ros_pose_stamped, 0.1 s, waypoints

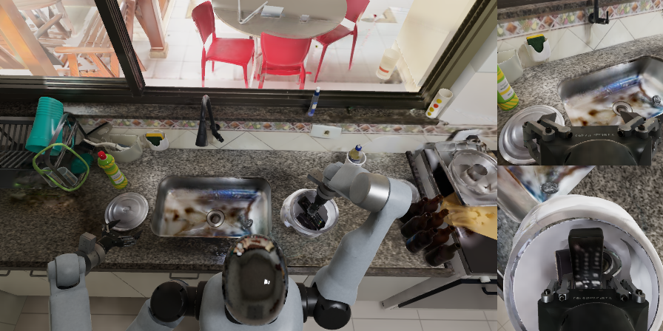R 406 -267 275, -4 11 -99, 73 -68 -10, 44. L 301 461 373, 76 -30 -58, -38 -92 -3, 102. Camera -157 19 1479, 56 -1 -83, 1 -100 2
right_pose: {position: {x: 0.4063, y: -0.2675, z: 0.2753}, orientation: {x: -0.916, y: -0.397, z: -0.006, w: 0.059}}
right_gripper: {position: 0.0442}
left_pose: {position: {x: 0.3006, y: 0.4612, z: 0.3733}, orientation: {x: 0.870, y: -0.178, z: 0.453, w: 0.078}}
left_gripper: {position: 0.1018}

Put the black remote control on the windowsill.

right_pose: {position: {x: 0.4069, y: -0.2670, z: 0.2864}, orientation: {x: -0.917, y: -0.395, z: -0.007, w: 0.060}}
right_gripper: {position: 0.0000}
